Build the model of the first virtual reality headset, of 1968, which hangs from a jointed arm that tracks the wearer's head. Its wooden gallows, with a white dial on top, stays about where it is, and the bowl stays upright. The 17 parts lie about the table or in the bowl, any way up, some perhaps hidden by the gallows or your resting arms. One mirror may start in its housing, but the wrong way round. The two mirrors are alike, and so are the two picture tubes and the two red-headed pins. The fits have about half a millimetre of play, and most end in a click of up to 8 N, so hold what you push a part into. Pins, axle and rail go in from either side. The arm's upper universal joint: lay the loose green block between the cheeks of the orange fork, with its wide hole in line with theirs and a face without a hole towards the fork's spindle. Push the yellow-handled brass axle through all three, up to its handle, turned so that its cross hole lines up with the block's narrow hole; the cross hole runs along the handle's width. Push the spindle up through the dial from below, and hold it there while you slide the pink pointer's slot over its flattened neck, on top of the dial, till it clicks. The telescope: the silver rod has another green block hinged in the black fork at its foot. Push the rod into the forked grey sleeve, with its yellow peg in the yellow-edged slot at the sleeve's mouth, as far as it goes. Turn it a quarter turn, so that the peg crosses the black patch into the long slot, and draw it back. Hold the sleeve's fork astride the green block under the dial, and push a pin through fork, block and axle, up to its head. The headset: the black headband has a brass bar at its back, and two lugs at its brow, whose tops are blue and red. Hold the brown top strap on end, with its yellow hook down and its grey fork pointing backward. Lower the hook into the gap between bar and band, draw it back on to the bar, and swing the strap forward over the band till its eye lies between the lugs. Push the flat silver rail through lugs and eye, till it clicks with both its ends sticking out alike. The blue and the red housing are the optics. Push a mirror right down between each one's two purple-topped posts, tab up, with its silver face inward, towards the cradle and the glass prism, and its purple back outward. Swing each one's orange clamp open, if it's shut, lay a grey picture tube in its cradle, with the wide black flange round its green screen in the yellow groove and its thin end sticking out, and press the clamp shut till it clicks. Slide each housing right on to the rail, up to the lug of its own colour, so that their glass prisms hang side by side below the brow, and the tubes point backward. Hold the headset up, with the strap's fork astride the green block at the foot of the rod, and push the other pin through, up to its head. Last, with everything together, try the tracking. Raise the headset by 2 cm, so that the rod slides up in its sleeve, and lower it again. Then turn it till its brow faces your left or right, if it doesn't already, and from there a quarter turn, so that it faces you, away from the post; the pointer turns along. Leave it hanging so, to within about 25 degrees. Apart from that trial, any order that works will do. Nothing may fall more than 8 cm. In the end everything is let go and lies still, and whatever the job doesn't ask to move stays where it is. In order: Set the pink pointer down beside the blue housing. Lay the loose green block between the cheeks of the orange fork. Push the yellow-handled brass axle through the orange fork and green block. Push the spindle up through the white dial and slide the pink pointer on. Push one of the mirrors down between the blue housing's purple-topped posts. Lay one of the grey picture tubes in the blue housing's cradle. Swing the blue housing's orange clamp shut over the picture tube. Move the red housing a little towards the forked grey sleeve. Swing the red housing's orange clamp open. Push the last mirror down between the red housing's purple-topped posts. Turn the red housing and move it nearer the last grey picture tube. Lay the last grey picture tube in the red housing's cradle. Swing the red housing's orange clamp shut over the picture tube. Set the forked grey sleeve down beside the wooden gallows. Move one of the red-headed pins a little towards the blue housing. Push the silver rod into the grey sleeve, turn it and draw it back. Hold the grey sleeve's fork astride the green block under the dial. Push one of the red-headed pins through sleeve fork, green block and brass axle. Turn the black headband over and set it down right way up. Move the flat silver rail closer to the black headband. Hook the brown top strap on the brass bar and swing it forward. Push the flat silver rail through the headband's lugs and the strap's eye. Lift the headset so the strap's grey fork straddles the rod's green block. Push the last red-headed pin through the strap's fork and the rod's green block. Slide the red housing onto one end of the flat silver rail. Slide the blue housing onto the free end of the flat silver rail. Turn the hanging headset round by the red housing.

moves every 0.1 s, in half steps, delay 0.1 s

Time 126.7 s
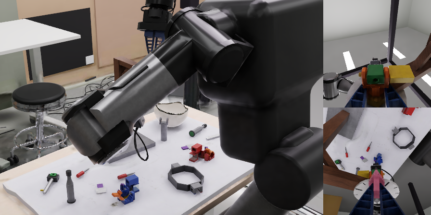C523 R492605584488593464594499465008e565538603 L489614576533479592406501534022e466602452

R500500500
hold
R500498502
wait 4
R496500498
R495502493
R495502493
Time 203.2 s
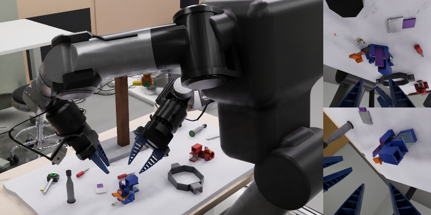C523 R480670527447553434575566492038e580616578 L462669525550587504489501599038e452574473

L489470476501464508500
L489470474503464506500
L491472475503464506500e506464420
L491474475503462504500
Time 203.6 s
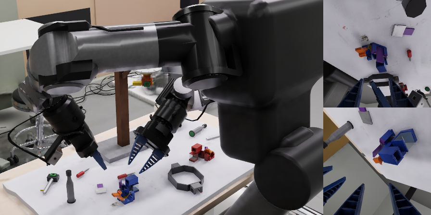C523 R480670527447553434575566492038e580616578 L459663520540589520458499591038e451564456

L490474481505464505500
L484484480504462502500
L482492482504462501500
L482502484506462499500
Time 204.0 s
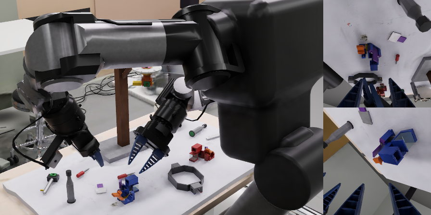C523 R480670527447553434575566492038e580616578 L456659517532589532438495578038e453559445

L480508485506462499500
L479514487506466497500
L479518491506470497500
L483516494504476499500
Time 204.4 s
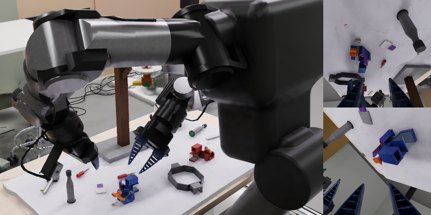C523 R480670527447553434575566492038e580616578 L452661515523587544420492559038e456557438

L482514496506476499500
L480516495506474497500
L483516494504476497500
L478516497506476497500
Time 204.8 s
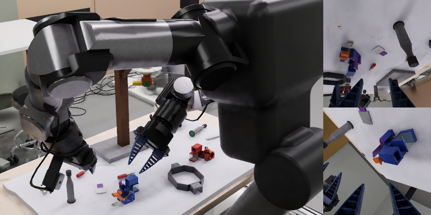C523 R480670527447553434575566492038e580616578 L448664514516585551410491543038e457558436

L478516497509474495500
L480516495509476495500
L482516496509478495500
L482516498507480495500
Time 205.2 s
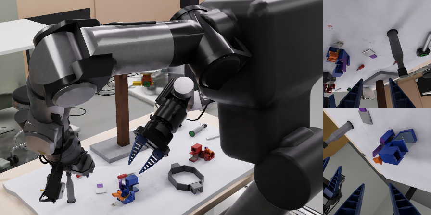C523 R480670527447553434575566492038e580616578 L444667514509581558404492527038e458561433

L484514498507480495500
L484510498506484497500
L486510496506486497500
L486510498506486497500
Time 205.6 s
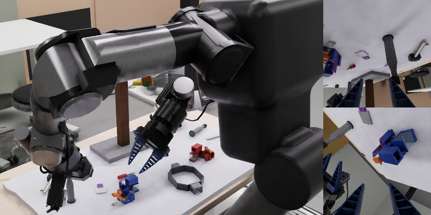C523 R480670527447553434575566492038e580616578 L440670513504577563401494513038e460566430

L488510498504486497500
L488508498504488497500
L490506499504490499500
L490506499504490499500
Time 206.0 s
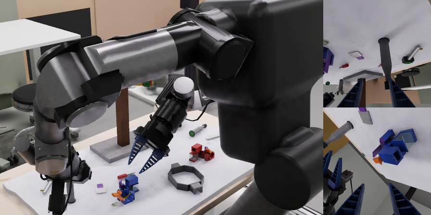C523 R480670527447553434575566492038e580616578 L439671513500575566400496506038e462569429

L494504499502492498500
L492504499502492498500
L492504501504492499500
L490506501504490497500
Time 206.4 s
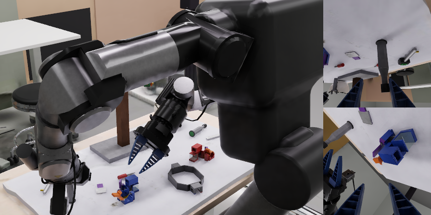C523 R480670527447553434575566492038e580616578 L438672513498574567400497500038e463571428

L490506499504490497500
L490506499504490499500e514522488
L490506499504490499500
L490506499504492499500
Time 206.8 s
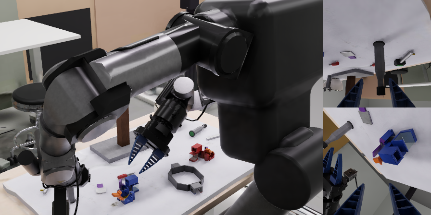C523 R480670527447553434575566492038e580616578 L436673513495572569400499493038e465575426

L490506499504492499500
L494504499502494498500
L496502499
L496500499
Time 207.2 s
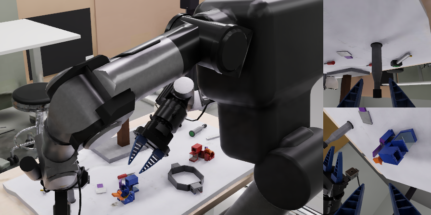C523 R480670527447553434575566492038e580616578 L435674513492571570401500489038e466578425

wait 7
L499506510
L498512518500498500500
L499514522
L499514520
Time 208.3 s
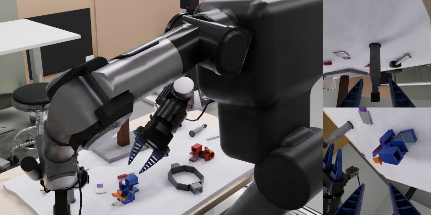C523 R480670527447553434575566492038e580616578 L434676515491571570401501487038e466579427

L500512518500498500500
L500510516
L501506508
L499506508
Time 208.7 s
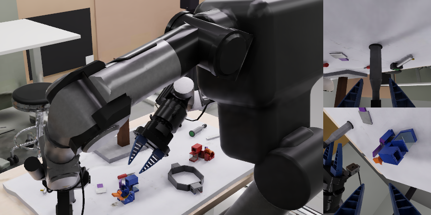C523 R480670527447553434575566492038e580616578 L434678518491571570401501486038e465582429

L499510508
L501510510
L499508510
L499506510
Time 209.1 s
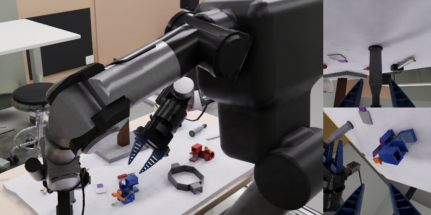C523 R480670527447553434575566492038e580616578 L434680520491571570401501486038e465583431

L499506508500498500500
L501506506
L501506506
L499506506
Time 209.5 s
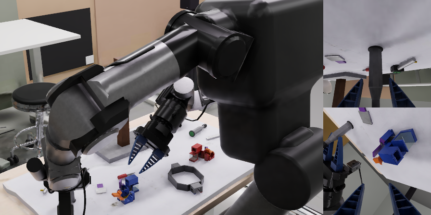C523 R480670527447553434575566492038e580616578 L434681521490571570401501485038e464584432

L499506506
L501508506
L501508508
L499508508
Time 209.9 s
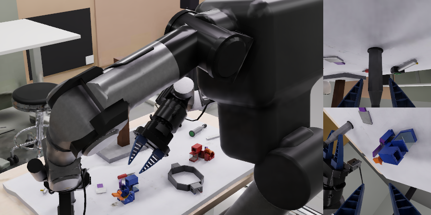C523 R480670527447553434575566492038e580616578 L433682523490571570401501485038e464586433

L499506506
L501506506
L501504504500502500462
L500502502500500500462
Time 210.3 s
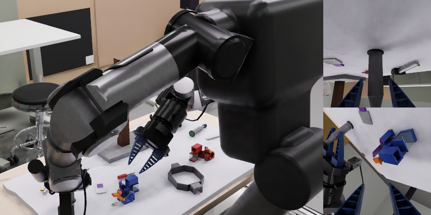C523 R480670527447553434575566492038e580616578 L433684524490571570401501485024e464587434

L500500500500500502477
L500500500500500502481
L504500501500502500481
L502500498500500500481
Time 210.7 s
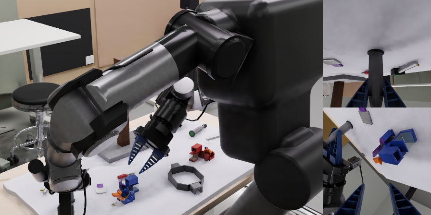C523 R480670527447553434575566492038e580616578 L433684524490571570401500485020e464587435

hold
hold
hold
hold
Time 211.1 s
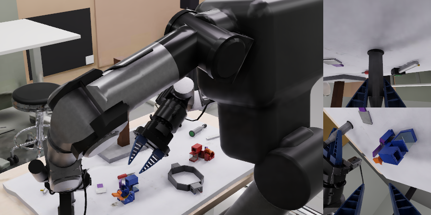C523 R480670527447553434575566492038e580616578 L433684524490571570401500485020e464586434

L502488496
L503478492500502502490
L502474488
L502472488500502502490
L501472490
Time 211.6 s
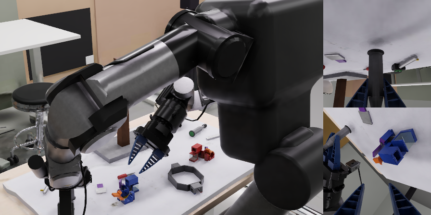C523 R480670527447553434575566492038e580616578 L434679522490571570401499487020e464583432

L501482494
L509488493498510514490
L518490488495520526490
L522494487492524527490
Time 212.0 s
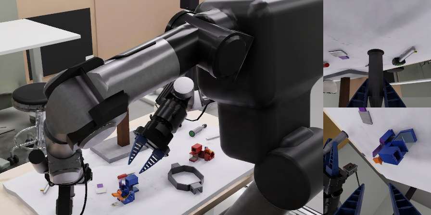C523 R480670527447553434575566492038e580616578 L436676520488571569401489495020e464579429

L522496489492524527490
L524498489492524529490
L524502487492524529490
L524502489492524527490
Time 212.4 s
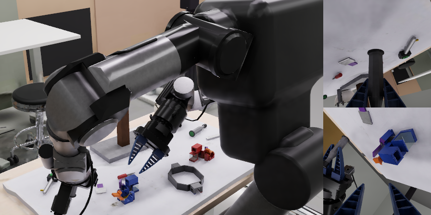C523 R480670527447553434575566492038e580616578 L440675518485572568405470511020e465577427

L524500489492524527490
L526500489492524527490
L526500487492524527490
L524500487492524527490
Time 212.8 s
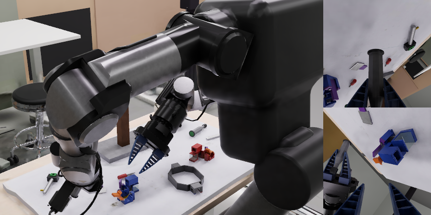C523 R480670527447553434575566492038e580616578 L445675516482572567419451531020e465574426

L522500489492524527490
L524500489490524527490e484478514
L523498491490524529490e482478518
L523496493490524529490
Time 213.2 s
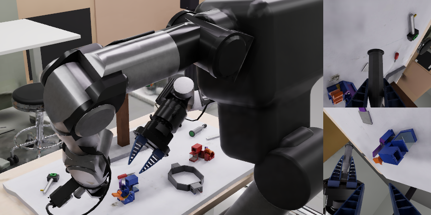C523 R480670527447553434575566492038e580616578 L449675514479572566435439546020e464572427

L523498493490524527490
L521498493490524527490
L521498493490524527490
L523500493489522525490
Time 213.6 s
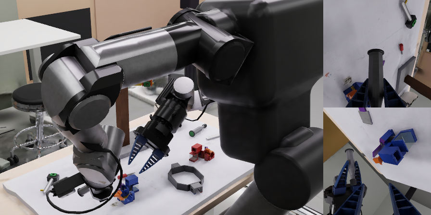C523 R480670527447553434575566492038e580616578 L453675512476572565459432561020e462570428

L523500493489522525490
L523500497488524527490
L522502499488524527490
L526502501489524525490
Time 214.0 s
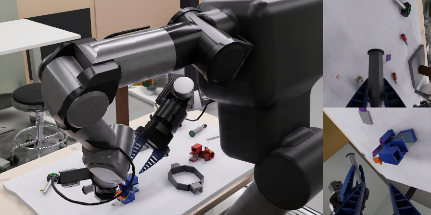C523 R480670527447553434575566492038e580616578 L458675510472572563489432573020e461571430

L526504501489524525490
L526504505489524525490
L526504505489522525490
L525506507489522525490
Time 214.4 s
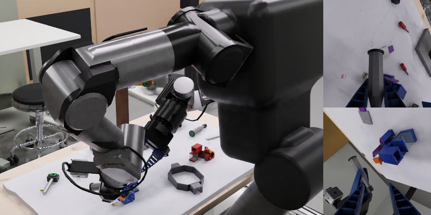C523 R480670527447553434575566492038e580616578 L463676511468572562515440578020e461574432

Re499494508 L525508507487524525490
Re499494510 L525506507487524525490
L525504507487524525490
L525506507485524524490
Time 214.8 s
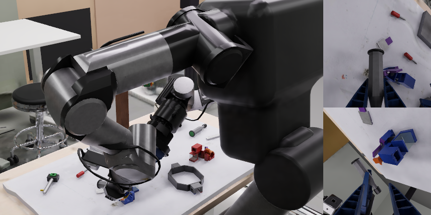C523 R480670527447553434575566492038e580616579 L468677512466572560540453579020e460578435

L525506509485522524490
L525506509487522523490
L525506507487522521490
L516504504492514513490e508518501
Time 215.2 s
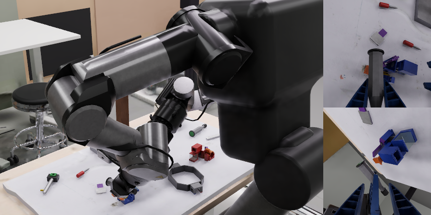C523 R480670527447553434575566492038e580616579 L472678513463572559560471574020e460583439

L515504506493512511490e508518501
L514504504490514517490
L518504504490514515490
L516504504490514513490
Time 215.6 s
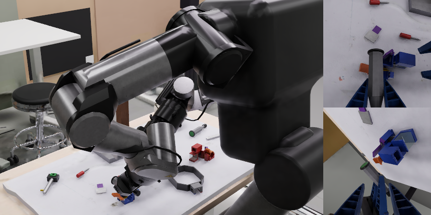C523 R480670527447553434575566492038e580615579 L475679514461572558569481570020e461587440

L514504504492514513490
L513502506493512511490
L512504504493510511490
L508502503497506508490
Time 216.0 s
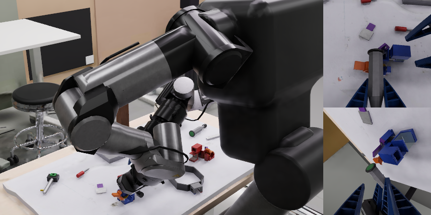C523 R480670527447553434575566492038e580615579 L477679514460572557576492564020e461590443

L504506501
L500508498498502502490e496502516
L502510500496504503490e496504518
L502510502498504504490
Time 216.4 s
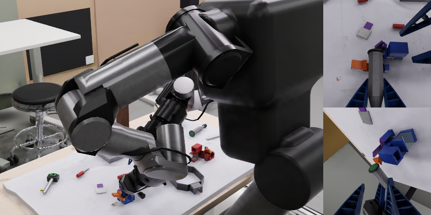C523 R480670527447553434575566492038e580615579 L479680514459571557578495562020e462591445

L502510500498502504490
L502510500
L502510502498504504490
L500510500
